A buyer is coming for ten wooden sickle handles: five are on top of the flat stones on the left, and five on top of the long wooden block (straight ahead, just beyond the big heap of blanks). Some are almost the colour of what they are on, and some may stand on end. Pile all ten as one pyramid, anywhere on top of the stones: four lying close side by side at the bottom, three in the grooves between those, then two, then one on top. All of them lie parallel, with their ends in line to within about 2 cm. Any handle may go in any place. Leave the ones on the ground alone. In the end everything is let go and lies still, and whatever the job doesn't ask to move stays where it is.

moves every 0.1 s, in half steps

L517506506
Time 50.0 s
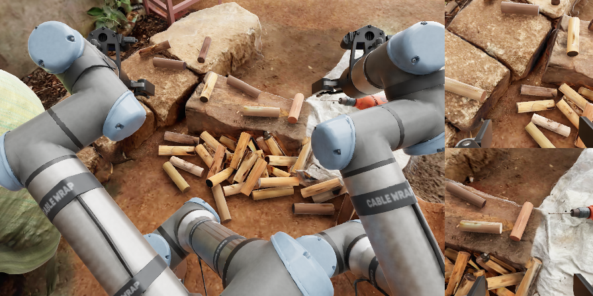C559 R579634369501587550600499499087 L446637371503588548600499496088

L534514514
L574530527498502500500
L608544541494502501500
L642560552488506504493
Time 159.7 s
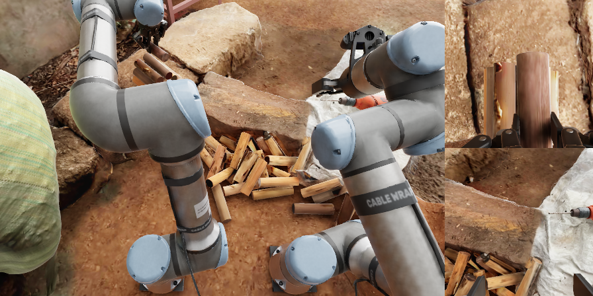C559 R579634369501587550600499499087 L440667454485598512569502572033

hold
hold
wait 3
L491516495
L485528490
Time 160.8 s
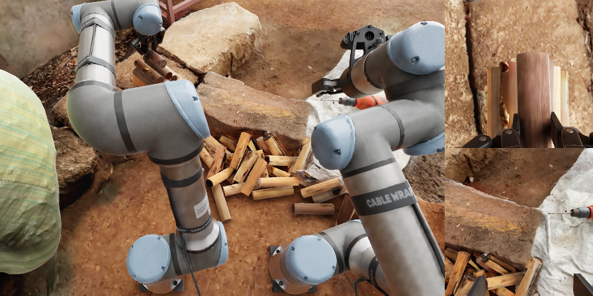C559 R579634369501587550600499499087 L438673452485598513569501572033

L487554494
L492548497
L496536499
L498528500
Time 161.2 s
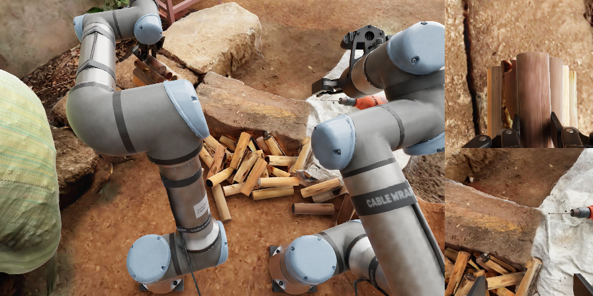C559 R579634369501587550600499499087 L437678451485598513569501572033

L498520500500500502514
L498516500500500502507
L498512500500500500507
L500508502500500500507
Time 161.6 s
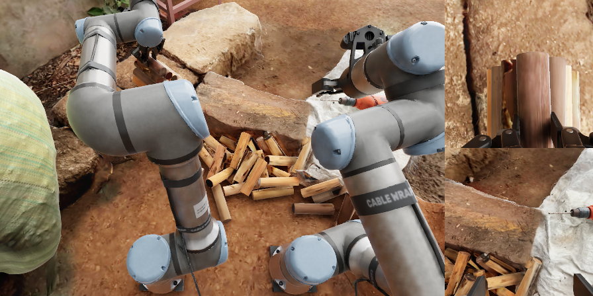C559 R579634369501587550600499499087 L436680451485598513569501572038

L500506502500500500507
L500504502
L500504502
L500504502
L500504502
L500504500
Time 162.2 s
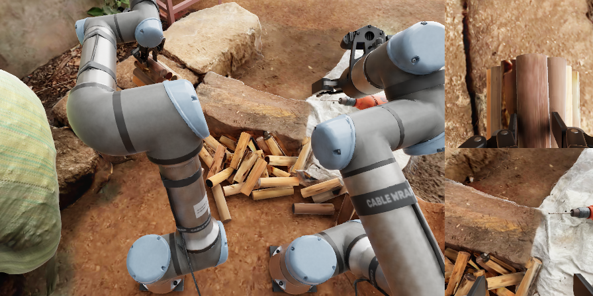C559 R579634369501587550600499499087 L436680451485598513569501572040

hold
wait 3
L502482500
L504462498
L506422481500502500526
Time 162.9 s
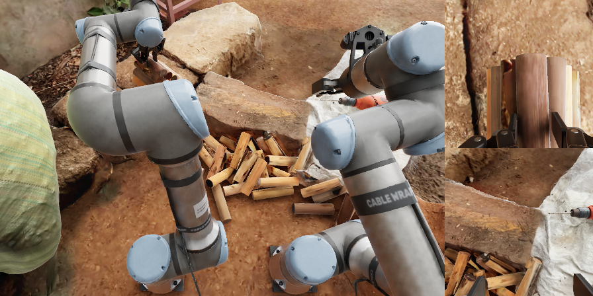C559 R579634369501587550600499499087 L436680451485598513569501572040

L510384466500502500526
L512358438500500500540
L513346416500500500540
L513360414500500500538
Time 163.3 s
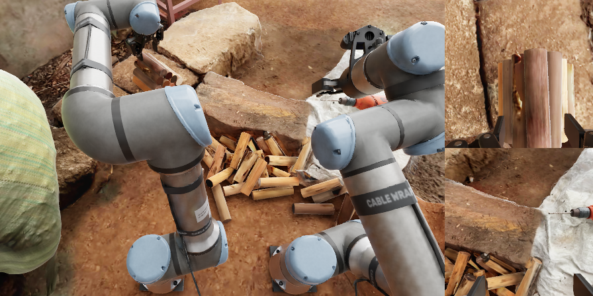C559 R579634369501587550600499499087 L438665445485598513570502572069

L509380416500500500524
L506416439500500500514
L503446459502500500508
L501468478
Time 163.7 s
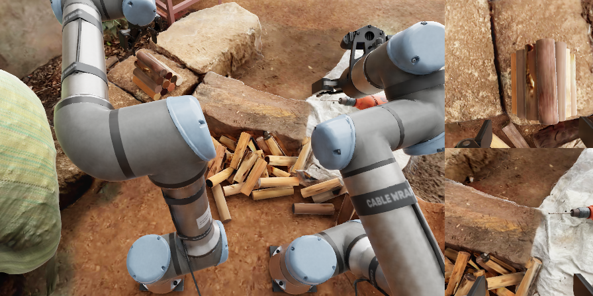C559 R579634369501587550600499499087 L439654437485598513570502572088

L501482490
L501490494
L499494496
L500496498
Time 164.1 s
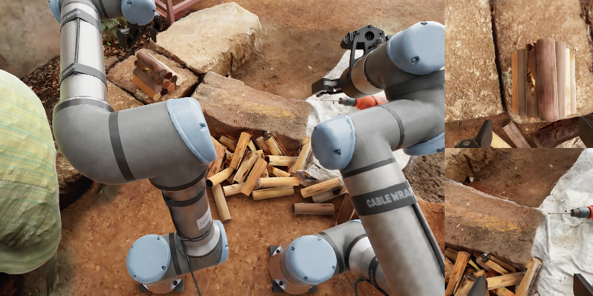C559 R579634369501587550600499499087 L439652436485598513570501572088

L500496498
L500496498
L500496498
L500496498
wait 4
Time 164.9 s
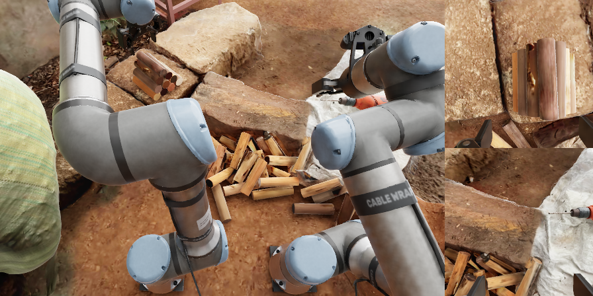C559 R579634369501587550600499499087 L439652436485598513570501572088

hold
hold
hold
hold
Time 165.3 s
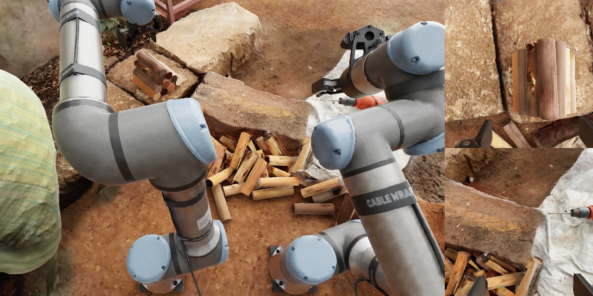C559 R579634369501587550600499499087 L439652436485598513570501572088

hold
hold
hold
hold
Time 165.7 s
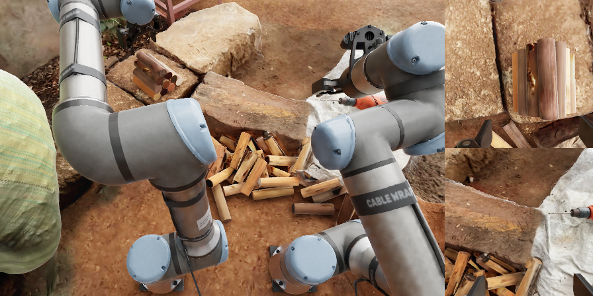C559 R579634369501587550600499499087 L439652436485598513570501572088

hold
hold
hold
hold
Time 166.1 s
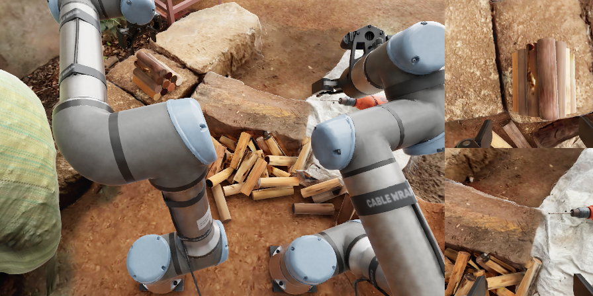C559 R579634369501587550600499499087 L439652436485598513570501572088

done
